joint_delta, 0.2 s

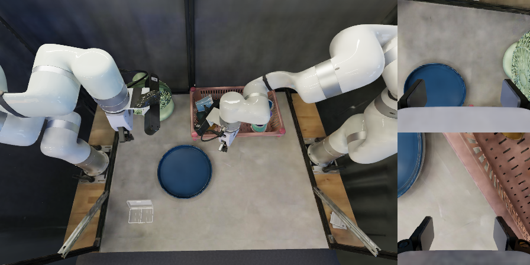R joints -14 9 8 58 1 53 29, 37 -81 110, -7 -8 -99, 83 -56 -1, 76. L joints 2 -38 -2 49 4 91 -2, 22 280 328, 7 11 -99, 99 8 8, 89. Camera -278 56 883, 43 -1 -90, -4 -100 -1

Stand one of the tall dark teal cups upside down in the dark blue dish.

R441515456528539538468499
